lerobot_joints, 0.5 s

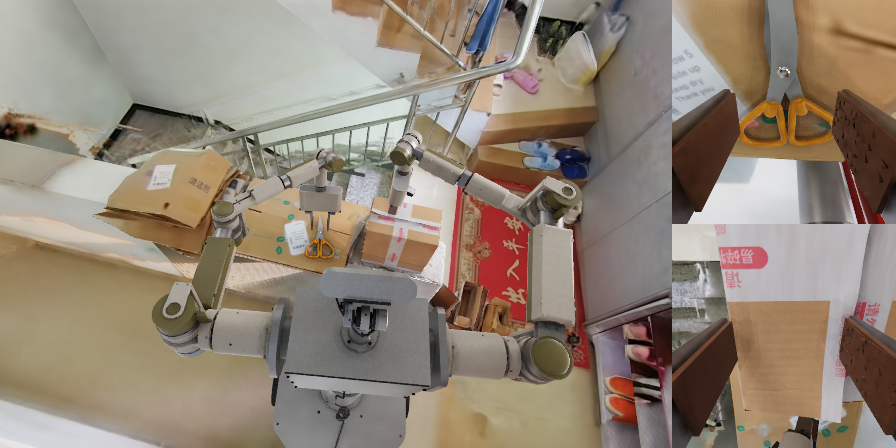R joints 4 82 -70 -81 -94 -20, 523 -112 281, -9 2 -100, -99 14 9, 59. L joints 12 88 -48 -99 97 -49, 495 140 128, -39 -2 -92, 4 -100 0, 52. Camera -161 49 1360, 48 2 -88, 9 -100 2
{"right_j1.pos": 4.5, "right_j2.pos": 81.6, "right_j3.pos": -69.8, "right_j4.pos": -81.2, "right_j5.pos": -93.6, "right_j6.pos": -20.3, "right_grip.pos": 71, "left_j1.pos": 11.8, "left_j2.pos": 88.3, "left_j3.pos": -48.0, "left_j4.pos": -98.7, "left_j5.pos": 97.2, "left_j6.pos": -48.7, "left_grip.pos": 61}

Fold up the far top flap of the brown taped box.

{"right_j1.pos": 4.5, "right_j2.pos": 81.6, "right_j3.pos": -69.8, "right_j4.pos": -81.1, "right_j5.pos": -93.6, "right_j6.pos": -20.2, "right_grip.pos": 70, "left_j1.pos": 8.7, "left_j2.pos": 79.3, "left_j3.pos": -61.9, "left_j4.pos": -106.9, "left_j5.pos": 88.3, "left_j6.pos": -50.3, "left_grip.pos": 0}
